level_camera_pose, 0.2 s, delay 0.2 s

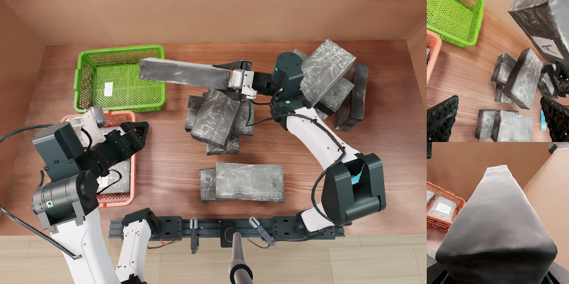R -5 581 369, -98 2 19, 14 -61 78, 48. L -212 574 208, 31 63 71, 79 -59 17, 88. Camera 913, -2 95 31, 100 2 0
R499645342402502519514439578048 L447643302531563571579441517088

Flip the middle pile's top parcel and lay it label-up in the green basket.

R497641340400501506506472596004 L452634306531548582590458491088
